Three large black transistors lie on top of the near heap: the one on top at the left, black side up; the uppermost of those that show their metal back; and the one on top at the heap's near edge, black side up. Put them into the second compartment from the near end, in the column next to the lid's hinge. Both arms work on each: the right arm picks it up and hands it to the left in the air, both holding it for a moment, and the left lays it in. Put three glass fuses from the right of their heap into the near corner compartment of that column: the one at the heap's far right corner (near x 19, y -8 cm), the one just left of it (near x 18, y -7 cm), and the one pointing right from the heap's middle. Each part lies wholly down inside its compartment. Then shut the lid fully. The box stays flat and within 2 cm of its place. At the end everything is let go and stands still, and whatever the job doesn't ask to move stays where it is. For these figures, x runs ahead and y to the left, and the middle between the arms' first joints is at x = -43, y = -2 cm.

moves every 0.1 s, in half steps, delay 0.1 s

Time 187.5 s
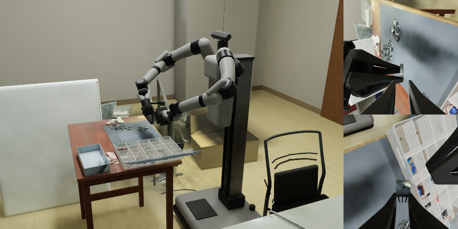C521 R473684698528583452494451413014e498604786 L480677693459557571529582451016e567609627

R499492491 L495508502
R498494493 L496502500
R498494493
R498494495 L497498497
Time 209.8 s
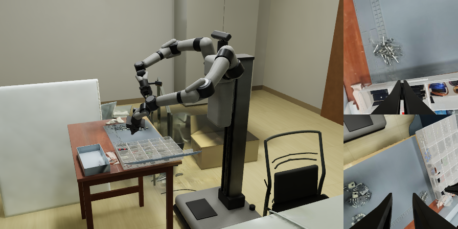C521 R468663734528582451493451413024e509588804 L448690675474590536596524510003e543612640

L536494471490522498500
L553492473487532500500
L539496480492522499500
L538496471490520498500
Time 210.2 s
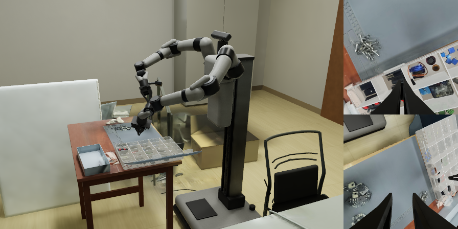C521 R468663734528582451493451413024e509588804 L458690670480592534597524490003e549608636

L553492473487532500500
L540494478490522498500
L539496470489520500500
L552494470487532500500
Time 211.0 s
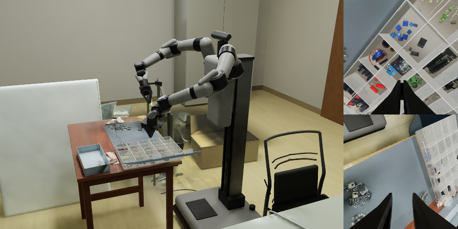C521 R468663734528582451493451413024e509588804 L475689660491596526587520455003e558600631

L538494473489520500500
L550492474487532501500
L537496480492522499500
L535494475491522501500
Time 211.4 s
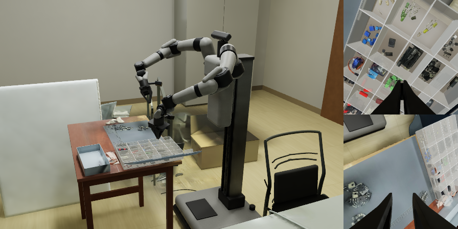C521 R468663734528582451493451413024e509588804 L485688655496598519577515438003e562596629

L548492473487532501500
L536494477491522501500
L537494475491520501500
L548492473487532501500
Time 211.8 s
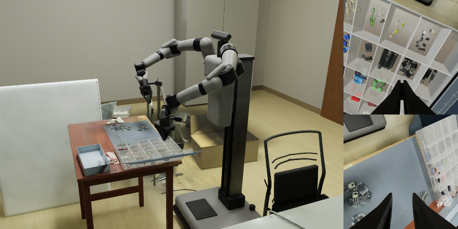C521 R468663734528582451493451413024e509588804 L493688650498599513566511426003e567593628

L537494480492522499500
L535498475492520499500e524494494
L546498472489532502500
L535500481491522501500
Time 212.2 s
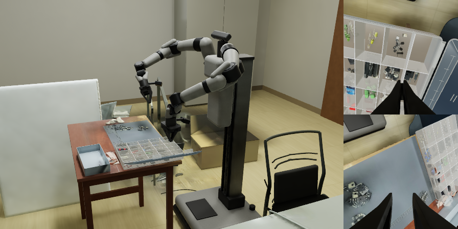C521 R468663734528582451493451413024e509588804 L502688645500600506550505414003e571591627

L528522481494514500500
L532544482494520500500
L530538494497516497500
L518540502499506497500
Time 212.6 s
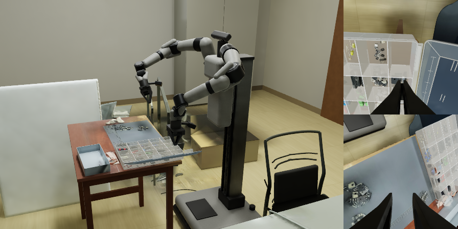C521 R468663734528582451493451413024e509588804 L508692640499600500539500408003e574591627

L500542506
L497544503
L497530508
L494522504
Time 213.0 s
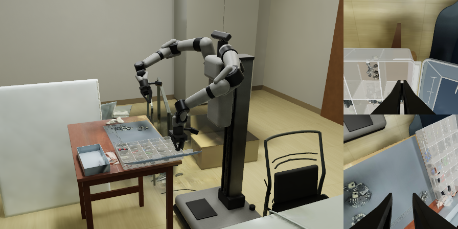C521 R468663734528582451493451413024e509588804 L511699640501600500537500407003e573595626

L490522503
L492524505
L493522506
L492516505
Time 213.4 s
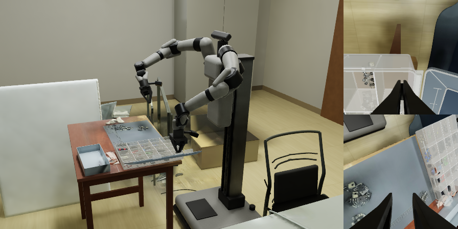C521 R468663734528582451493451413024e509588804 L511703640501600500537500407003e572597626

L492514504
L490512503
L492512504
L492512505
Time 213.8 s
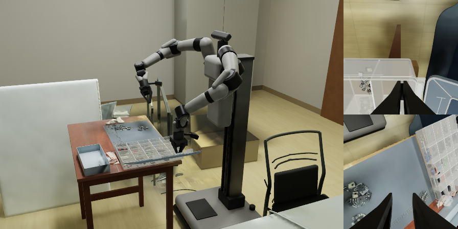C521 R468663734528582451493451413024e509588804 L511706640501600500537499407003e572599626

L490510505
L490506503
L492502504
L492502504
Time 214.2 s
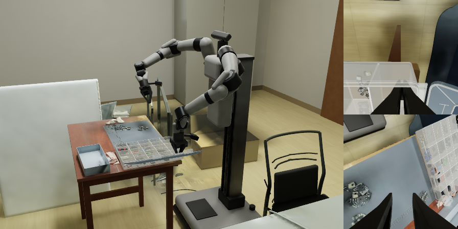C521 R468663734528582451493451413024e509588804 L511707640501600500537499407003e571600626

L490500503
L490500503
L494502504
L496500500
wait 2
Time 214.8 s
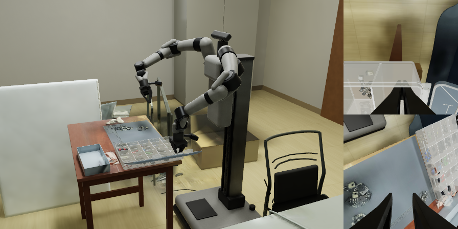C521 R468663734528582451493451413024e509588804 L511708640501600500536500407003e571600626

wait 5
L500500500500500500514
L501500496500500500509
L501496496
L504492495
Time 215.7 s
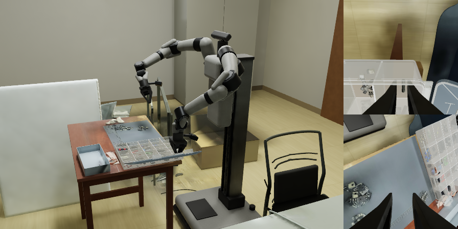C521 R468663734528582451493451413024e509588804 L510708641500600500536500407013e571600626

L503472497
L503454497
L496426499498498499500
L493412502499494497500
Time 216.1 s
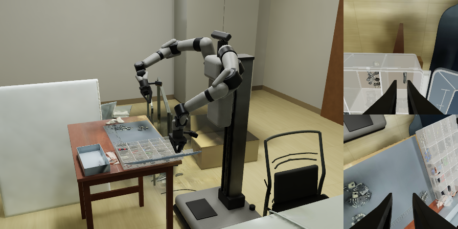C521 R468663734528582451493451413024e509588804 L510702641500600501537501407013e572597626

L472438517501484498500
L453470530502476501500
L453490534504478501500
L453496536504478500500
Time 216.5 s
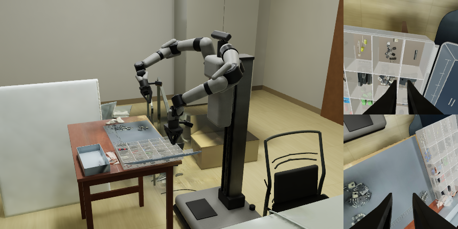C521 R468663734528582451493451413024e509588804 L503691645499600503548503412013e571592627

L447498534503472499500
L453502536504476500500
L456504539504478500500
L453506536505472498500
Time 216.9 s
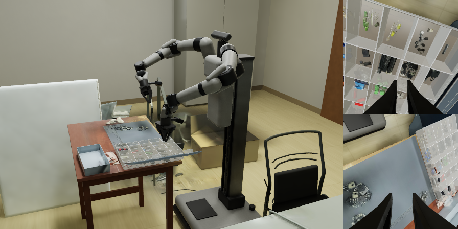C521 R468663734528582451493451413024e509588804 L492690652498600506563506422013e565595628

L456502537505476498500
L454502538504478500500
L449504539505474498500
L457504535505476498500
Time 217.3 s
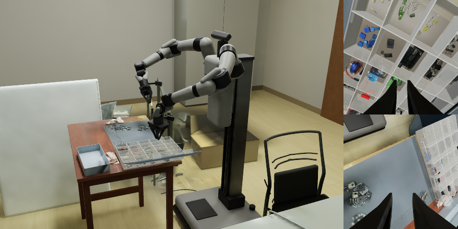C521 R468663734528582451493451413024e509588804 L482690659496600508576509436013e559599630

L458504540504476500500
L453506540505472498500
L458504540505478498500
L455502541505478498500
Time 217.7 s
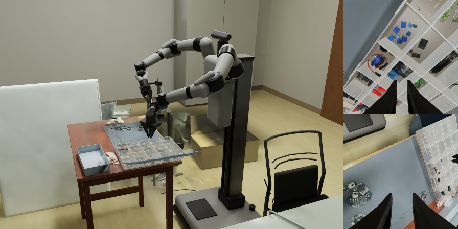C521 R468663734528582451493451413024e509588804 L471691666493599510587511451013e553603634

L451504542505472498500
L458504540505476498500
L458504544507478498500
L453506542507474498500
